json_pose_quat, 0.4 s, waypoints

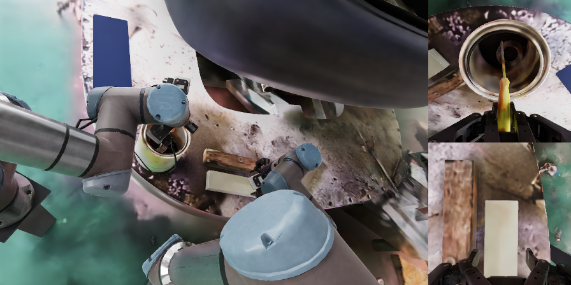R 445 -332 66, 0 0 -100, -92 -40 0, 81. L 424 32 197, 53 -7 -85, 14 99 0, 23. Camera -5 -4 847, 54 -13 -83, 41 -82 39
{"right": {"position": [0.445, -0.332, 0.066], "rotation": [0.000, -0.836, 0.549, -0.001], "gripper": 0.081}, "left": {"position": [0.424, 0.032, 0.197], "rotation": [0.275, 0.065, 0.959, -0.018], "gripper": 0.023}}

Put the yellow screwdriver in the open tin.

{"left": {"position": [0.418, 0.032, 0.180], "rotation": [0.273, 0.065, 0.960, -0.019], "gripper": 0.045}}
